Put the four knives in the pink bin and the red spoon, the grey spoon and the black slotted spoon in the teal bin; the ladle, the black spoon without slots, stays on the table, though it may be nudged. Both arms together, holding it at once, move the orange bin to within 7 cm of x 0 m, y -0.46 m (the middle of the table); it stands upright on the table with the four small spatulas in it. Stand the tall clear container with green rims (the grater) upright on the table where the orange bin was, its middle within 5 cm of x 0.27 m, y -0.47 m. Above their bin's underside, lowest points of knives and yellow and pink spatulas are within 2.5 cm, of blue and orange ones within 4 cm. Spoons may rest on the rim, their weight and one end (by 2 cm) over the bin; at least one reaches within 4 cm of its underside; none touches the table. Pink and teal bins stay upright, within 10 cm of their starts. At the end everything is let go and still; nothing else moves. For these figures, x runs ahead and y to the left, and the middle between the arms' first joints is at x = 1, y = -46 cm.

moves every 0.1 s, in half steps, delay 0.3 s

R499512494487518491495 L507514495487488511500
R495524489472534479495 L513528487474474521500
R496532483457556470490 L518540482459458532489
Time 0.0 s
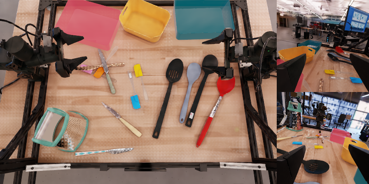C574 R560663329401509504502479598080 L455656334597497523523488403080

R494540483449568463492 L522548480450448539489
R495540473447570463488 L525550474446446541486
R494542477443574462492 L523556474443444543492
R495550469444572460488 L523558470445446545489
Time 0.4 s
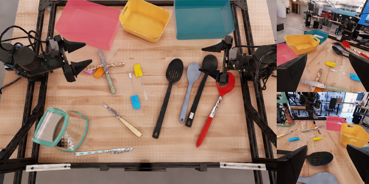C574 R559669326410532531533498595069 L458663330587524544549473417070

R493552467444570460492 L525554468445446543492
R492552463446568458488 L528560465445448543488
R494552461446568458492 L530564461443446543492
R494546461444570460488 L530558459443446545489
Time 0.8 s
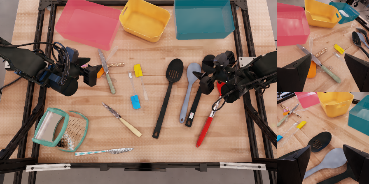C574 R559679321448569549576512563054 L462676325552566554584471455056

R496542463444570458492 L530552459443446545492
R493532467442570472493 L528540463443448530493
R493526469443572488500 L527532469440446514500
R494516477456558502500 L520520476452456501500
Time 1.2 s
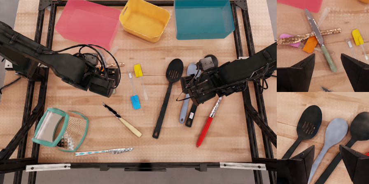C574 R558689314494594533599501514040 L468687317508594534600492499042

R496512483465544505500 L516512480464466496500
R499506492483522504500 L507506491484484498500
R498502498496508502500 L502502496494494499500
hold
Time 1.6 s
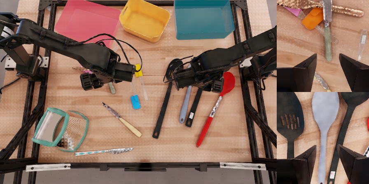C574 R557693309505600503596496473038 L472692311497600503595502531039

hold
hold
hold
R496532504500496502492 L500532504
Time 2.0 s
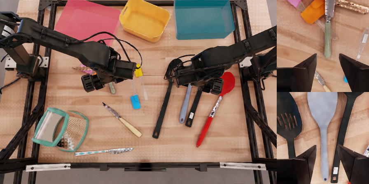C574 R557693308503600500595497469038 L472693311498600500594502534039

R491564505500494504492 L501566506
R496566504500496502495 L502564504
R496548500 L504546502
R500524500500500500470 L502522500500500498461
R500510500500500500470 L500508500500500498461
R500502500500500500483 L500500500500500498475
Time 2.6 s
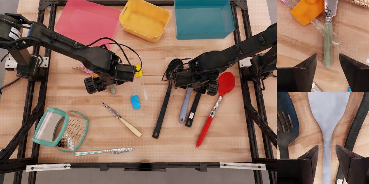C574 R556704309502600500596498472030 L472703311498600500594502534039

R502502500500500498486 L502500500500500500486
R502500500500500498486 L500500500500500500486
R502500500500500500486 L502500500500500500486
R502474500 L496474496
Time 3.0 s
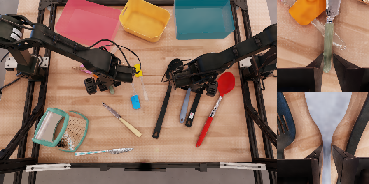C574 R556705309502600500596498472015 L472705311498600500594502534015

R502448500 L491446491
R500428500 L487428489
R500422500 L485424486
R498450500 L493452491
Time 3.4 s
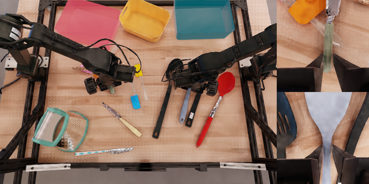C574 R556701309502600500596498472015 L472700311499600500594501533015

R500482500 L496484498
hold
hold
hold
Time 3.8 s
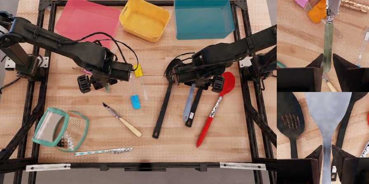C574 R556691309503600500596497472015 L470690309498600500594501533015

hold
R494486536498480500490 L497490528500492500490
R493472570496460500490 L496478556498482498490
R491460608494436499490 L491466590496472498490
R496454624492424499490 L489462607494466497490
R503456633490420499490 L490468620494466497490
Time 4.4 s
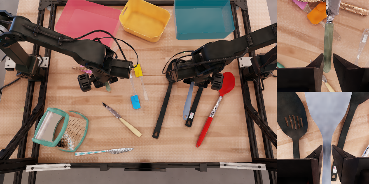C574 R555687318503600497599497490015 L470687316500600499591501541015

R515462632492418497490 L492474622496468498490
R530472626493420493490 L492484624496470496490
R538478620495420491490 L489490626496472496490
R553488614495420489490 L489498626498474498490
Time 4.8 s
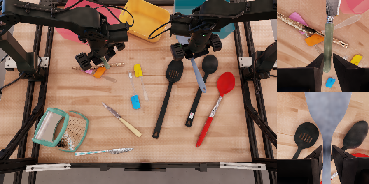C574 R555680340506599490593498537015 L468682337501600496581501559015

R561494615495420487490 L492502624498476498490
R571500616495422487490 L492512624498476498490
R572502620497426488490 L490518624496474496490
R561516611497424488490 L492542596498480496490
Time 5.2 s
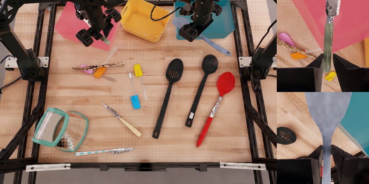C574 R564677363517598489560499580015 L466681361504600495568501573015

R550526601497422488490 L495562568498486498490
R531556567497444490490 L501576532
R512580545500468496490 L501578512
R502576518500490498490 L502564502
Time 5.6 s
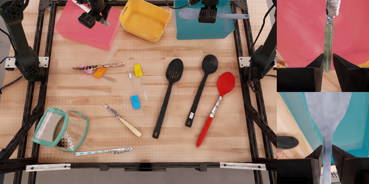C574 R577680385527596495511502599015 L465689381507600494557501582015

R501558506 L502546500
R502530500500500498518 L502524500502500500519
R500514498500500498518 L502510500500500500519
R500502502500500500515 L500502502500500500516
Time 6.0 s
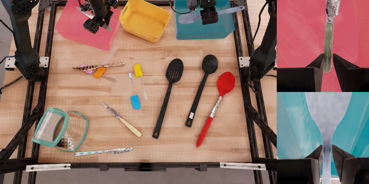C574 R579694390528596499496502600015 L465702382508600494556501583015

hold
hold
hold
hold
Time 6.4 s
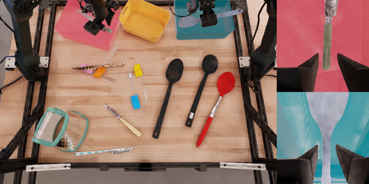C574 R579695390528596499496502600031 L465703382507600493556501583033

hold
R501466494500516502500 L501468490500510500500
R501430488500534504500 L500436482500520500500
R504424442503562508500 L504402462502532500500
R504438396505580511500 L505388448502540502500
R501472365507582509500 L505420446504564502500
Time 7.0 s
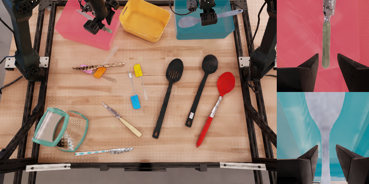C574 R579689390527596497506502600031 L465697381507600493561501579033

R504494356505578507500 L505458452506586501500
R505504354505576507500 L505484450506598501500
R504502356507576509500 L505490446506600501500
R502502356507576507500 L506496442506598501500
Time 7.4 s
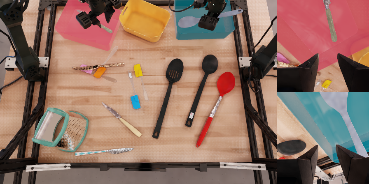C574 R580681366521597490557496582031 L466682371503600492588501547033

R505502354505576507500 L506500440506598499500
R504500356505576507500 L506502440506598499500
R505500354505576507500 L508506440508598501500
R505504354505576507500 L508510444508598501500
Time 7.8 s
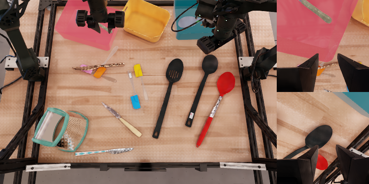C574 R580680338512599490591493542031 L467680360500600493598499480033

R506506356506578505500 L505514446506598501500
R508530364506574503500 L506530436504598498500
R505552370506572501500 L510544425504598496500
R506560404506552499500 L509550433504578498500
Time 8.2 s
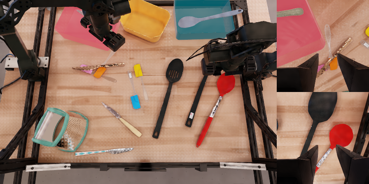C574 R582681309505600494599495490031 L468682348497600497563500422033

R502554436504536498500 L507548448502556498500
R501532474502516498500 L505530474500526498500
R499510490500506500500 L503510492500508500500
hold
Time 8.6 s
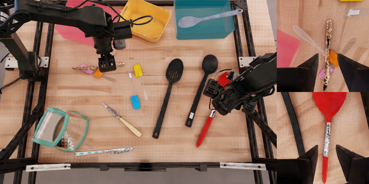C574 R582692290503600500588498453031 L470691336499600500513500401033

hold
hold
hold
hold
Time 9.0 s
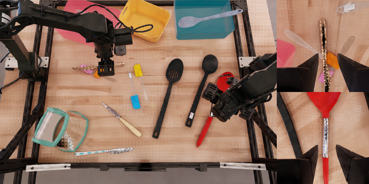C574 R582693289503600500587498451031 L470692335498600500508500400033

hold
R500532498 L506532505500496498500
R498566498500500502500 L513564509500494498500
R498566498 L509566509
R498550498 L502550504
R498524498500500502468 L500524502500498500467
R500510500500500500468 L498510500500498500467
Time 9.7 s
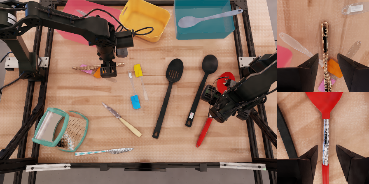C574 R582702289501600500587499451031 L472702336500600500511500401033

R500500500500500500481 L502498500500500498480
R500500500500500500488 L498500500500500500489
R500500500500500500488 L498500500500500500489
R502500500500500500488 L500500500500500500489
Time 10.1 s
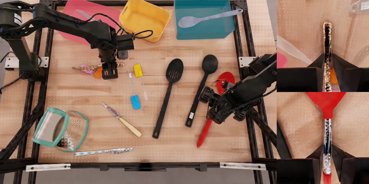C574 R582705289501600501587499451013 L471705336500600500512500401012

R500474500 L500474500
R502448502 L498448500
R500428500 L500428500
R500422500 L498422500
R500450500 L502452500
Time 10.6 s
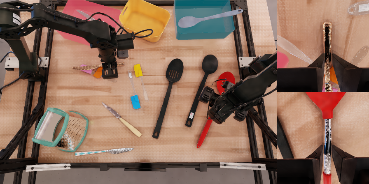C574 R583699289502600501587499451013 L471698336500600500512500401012

R500482500 L500482500
hold
hold
hold
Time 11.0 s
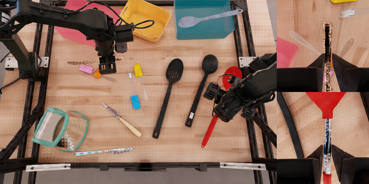C574 R583691289502600501587499451013 L471690336500600500512500401012

hold
R485494533498486500490 L497492512500508500490
R473490566496472500490 L492486523500516498490
R459484606496456502490 L486476539500528496490
R451480626496448502490 L483472549502534496490
R448476636494446501490 L482470561502540496490
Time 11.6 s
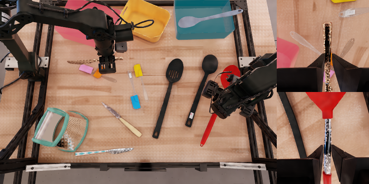C574 R579690295501600499591498458013 L470689338500600500507500400012

R450474634494442501490 L480472562500542496490
R450474634494444499490 L477480568501542494490
R449476632494444499490 L477486570501542494490
R454476634494444499490 L477494572500538496490
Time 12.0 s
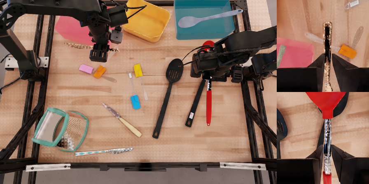C574 R569685320503600491600496494013 L467683349503600499481500402012

R460474635494442499490 L477498572498534496490
R488478636494436497490 L477506572498534496490
R513480636492430495490 L477510572498536496490
R548488627493424491490 L480524560500534498490
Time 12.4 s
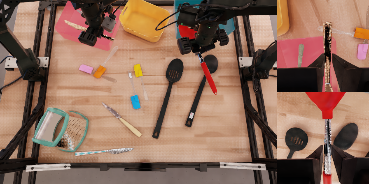C574 R559681346507599486595498532013 L462682363507600496456500410012

R570492620495422487490 L485534551500528498490
R592498610497426486490 L493546531500516498490
R600500604497430486490 L498550518
R598510604495430485490 L499552506
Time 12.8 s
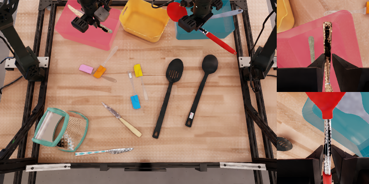C574 R566678371517597484567500574013 L458686376508599493437500422012

R588522609495428487490 L500552502
R554548602497436488490 L500544500
R525568595501446490490 L502536500
R505566555501470494490 L502528500
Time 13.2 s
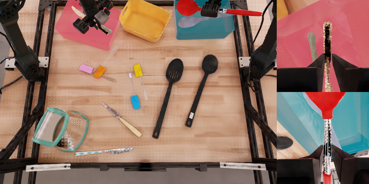C574 R585681391530595491524502597013 L457696378509599493435500424012

R500554520500488498490 L502524500
R500528502500500498518 L500514500500498500518
R500512500500500500518 L500508498498500500518
R500502500500500500514 L500502498498500500515
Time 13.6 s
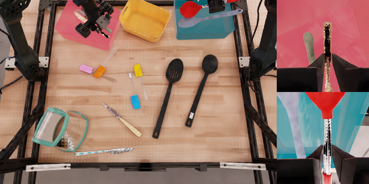C574 R588693404534594499499501600013 L458702378509599493435500424012

hold
hold
hold
R499464494 L500478500
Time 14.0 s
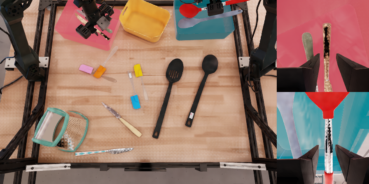C574 R588695403534594499500502600029 L458703377509599492435500424029

R497428488 L500454500
R471428445504524504500 L500422498
R449446404505550509500 L499406494
R434476379507564511500 L504416478500484498500
R432494373507564511500 L510436465501466494500
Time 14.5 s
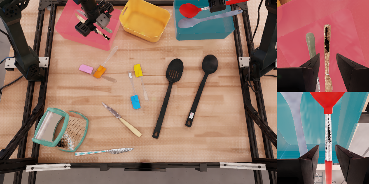C574 R587684400534594499503501600029 L458695378509599492435500424029

R431504370507564511500 L514464459499444490500
R431504370507564511500 L516478459499430488500
R428502372507566511506 L515494453497424488500
R430500372507564511506 L517498447499424488500
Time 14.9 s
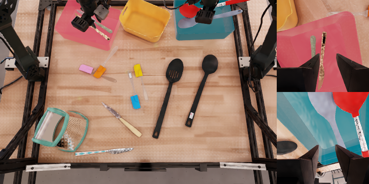C574 R573681376527596492546494589029 L460681372513599495452502412029

R430500372507564511505 L518500445499424488500
R431500370505564511500 L518500445499422486500
R431500370505564509500 L517504447499422486500
R433500371505564509500 L517506447497424486500
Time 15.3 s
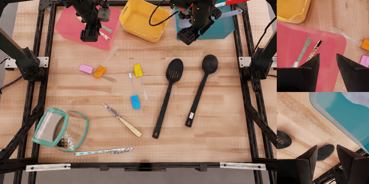C574 R559681351518598490580491559035 L463681362520598505504505400029

R430498372507564509500 L515512453497424488500
R430498372507564509500 L514516459499422488500
R434518381507568509500 L512532463501434490500
R437536387507568509500 L512548465501446492500
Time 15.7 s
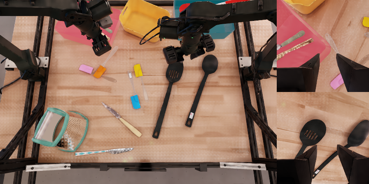C574 R545681326509599492598493518035 L466682352522596518554503416029

R461556432506552505500 L506552479500468496500
R483564468504532500500 L503548490500484498500
R497542494502512498500 L500528498
R500516498 L500508500
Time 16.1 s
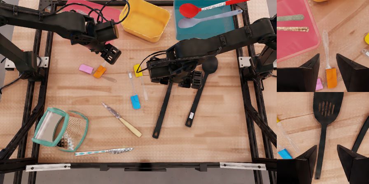C574 R534687304501600498596498474035 L468689346518594528583501444029

hold
hold
hold
hold
